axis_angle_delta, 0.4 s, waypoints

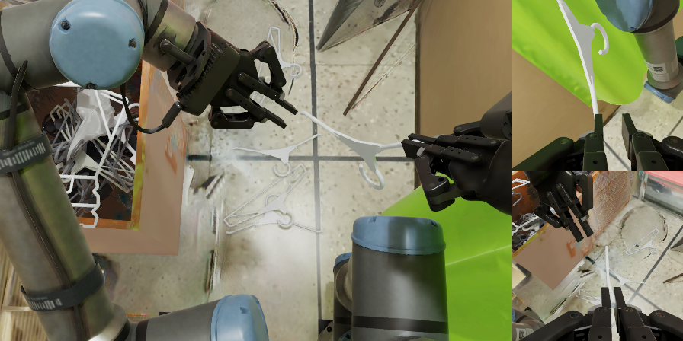R 256 -158 741, 46 48 -75, 66 -75 -7, 5. L 344 -13 626, -21 -75 -62, -66 58 -48, 19. Camera 74 0 1211, 30 3 -95, 5 -100 -2

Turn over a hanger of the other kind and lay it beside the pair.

right position: -0.1 0.2 0.0; rotation: 0.46 0.48 -0.74 54.0; gripper: 0.0
left position: 0.0 0.0 0.0; rotation: 0.98 0.04 -0.17 0.1; gripper: 1.8
